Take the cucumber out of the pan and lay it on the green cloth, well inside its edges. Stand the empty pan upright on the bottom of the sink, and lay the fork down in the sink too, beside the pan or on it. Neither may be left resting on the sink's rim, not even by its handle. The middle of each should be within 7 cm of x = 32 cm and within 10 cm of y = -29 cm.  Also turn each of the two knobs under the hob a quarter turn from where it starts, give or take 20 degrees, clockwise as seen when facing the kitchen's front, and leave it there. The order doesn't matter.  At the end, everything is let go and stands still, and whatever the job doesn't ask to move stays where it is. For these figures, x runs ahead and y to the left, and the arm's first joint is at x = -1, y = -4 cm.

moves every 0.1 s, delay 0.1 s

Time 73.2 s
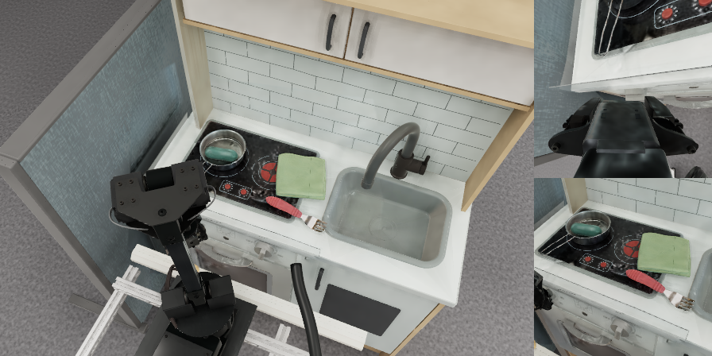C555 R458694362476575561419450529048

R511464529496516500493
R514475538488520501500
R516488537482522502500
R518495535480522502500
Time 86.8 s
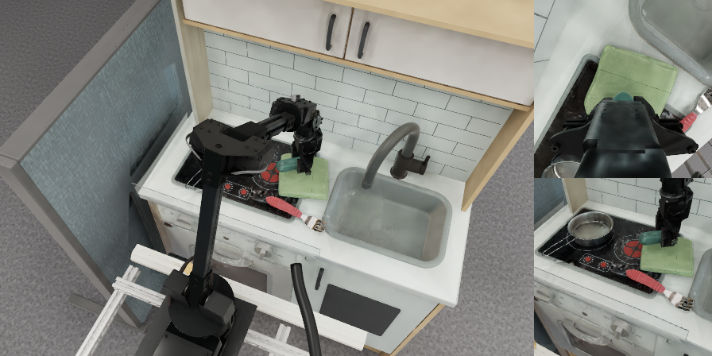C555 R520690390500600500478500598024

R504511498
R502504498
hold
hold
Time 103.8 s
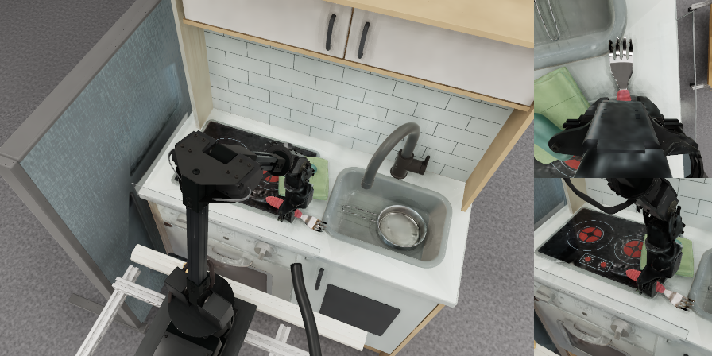C555 R514696367500600501553499585033

hold
hold
R500500500500500500475
R500500500500500500475
R500500500500500500486
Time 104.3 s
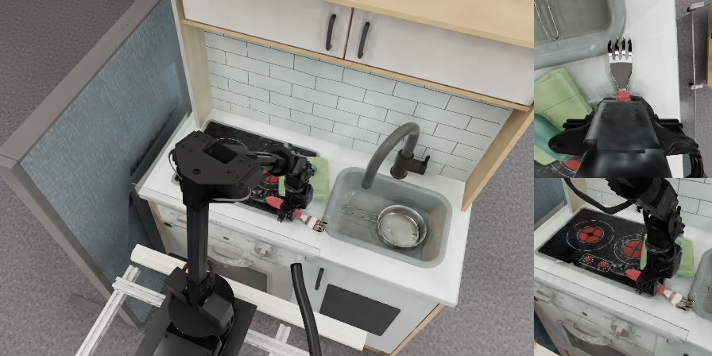C555 R514696366500600500553500585020

R500500500500500500491
R500500501501500500491
R500500500500500500491
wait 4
R500487500
R500475500
R508470490501506500490
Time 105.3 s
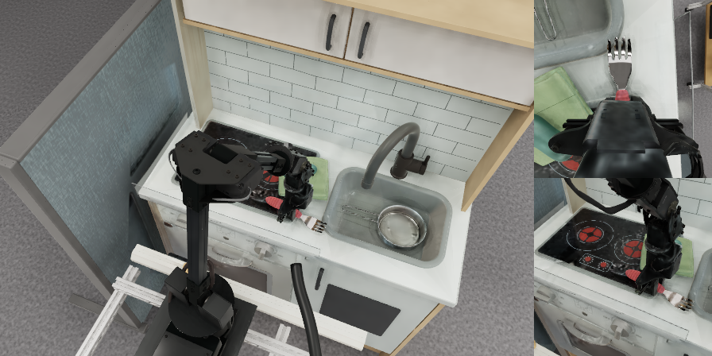C555 R513696366499600499553501585018

R518470481503512498490
R534478474503518497490
R544488470503521498490
R552496477502520498490
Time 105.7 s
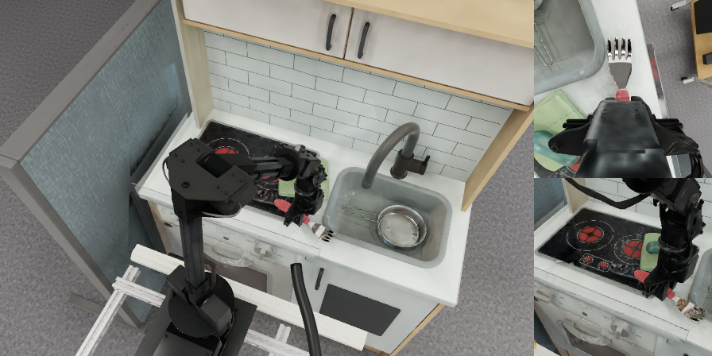C555 R519690358496600497565505576018

R556501485501519498490
R555506494500516499490
R553512498499514501490
R552513506499512501490
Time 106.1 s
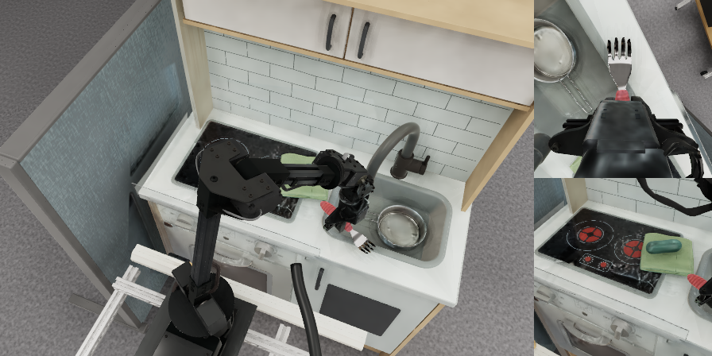C555 R540689356500600501579499561018

R550514511499512502490
R548510515499510501490
R547506517499509501490
R541511517500508501490
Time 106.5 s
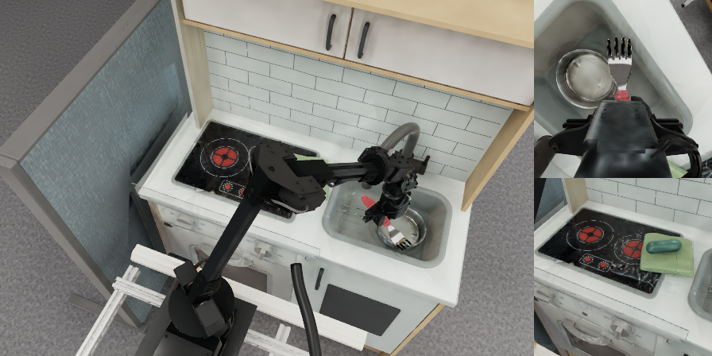C555 R560692361500600500587500549018

R535521514500508501490
R518527507500506502490
R505528502500503501490
R500522499
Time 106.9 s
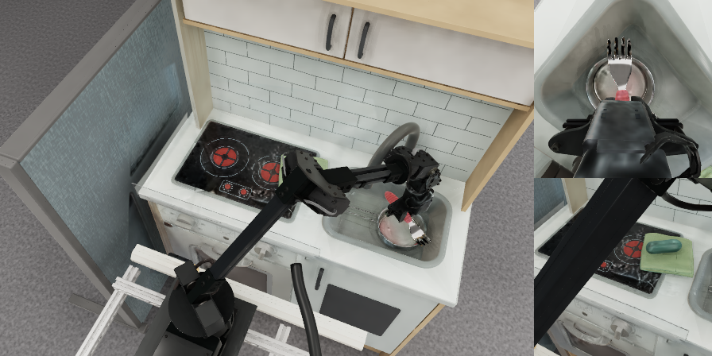C555 R571699366499600499590501543018

R501517500
R501509500
R501503500
hold
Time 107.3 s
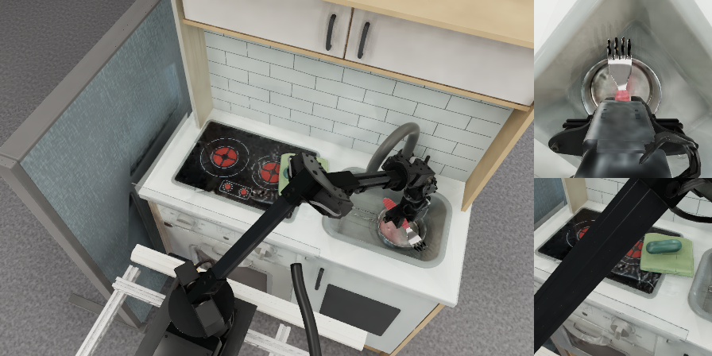C555 R571705366500600499591501542018

hold
hold
hold
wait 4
R500500500500500500516
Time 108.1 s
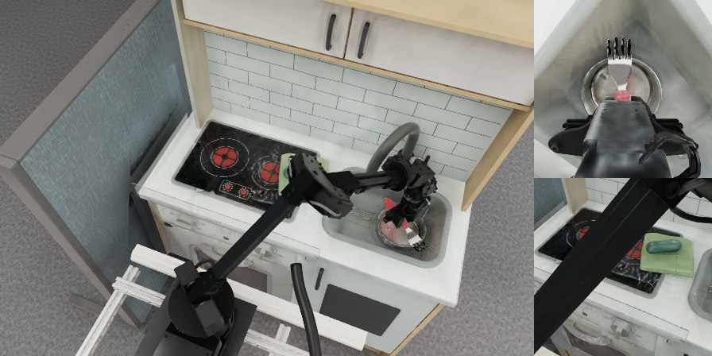C555 R571705366500600500591500542018

R500500500500500500516
R500500500500500500512
hold
hold
